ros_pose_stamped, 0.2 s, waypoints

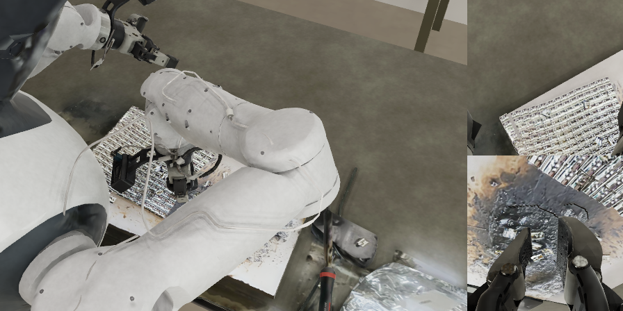R 316 25 85, -1 -3 -100, 63 78 -3, 21. L 455 242 248, 79 -13 -60, -16 -99 1, 120. Camera -89 -545 991, 45 48 -75, 72 -69 0
right_pose: {position: {x: 0.3163, y: 0.0246, z: 0.0849}, orientation: {x: 0.335, y: 0.942, z: -0.015, w: 0.001}}
right_gripper: {position: 0.0208}
left_pose: {position: {x: 0.4552, y: 0.2416, z: 0.2484}, orientation: {x: 0.891, y: -0.069, z: 0.446, w: 0.039}}
left_gripper: {position: 0.1202}

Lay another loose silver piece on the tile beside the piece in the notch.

right_pose: {position: {x: 0.3281, y: 0.0062, z: 0.0830}, orientation: {x: 0.310, y: 0.951, z: -0.013, w: -0.003}}
right_gripper: {position: 0.0214}
